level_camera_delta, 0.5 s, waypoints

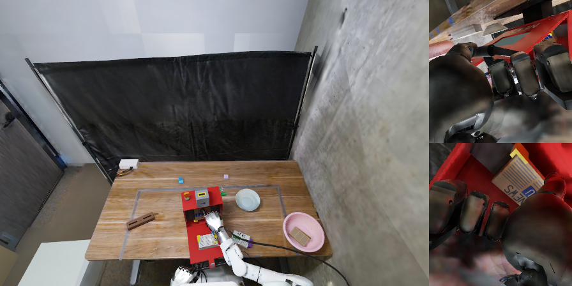R -38 1200 574, -35 72 60, 18 68 -71, 85, tips -8 -110 247, -8 -211 247, 13 -140 144, 30 -147 140, 45 -146 122. L -72 1268 304, 63 53 57, -7 -69 72, 13, tips -36 147 235, -37 168 234, -17 145 148, 0 151 137, 18 158 128. Camera 1340, 0 71 71, 100 -1 0

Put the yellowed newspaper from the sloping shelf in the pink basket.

R486521524500500500502t500500500i500500500 L499498502501499500487t500500500i500500500r500500500l500500500
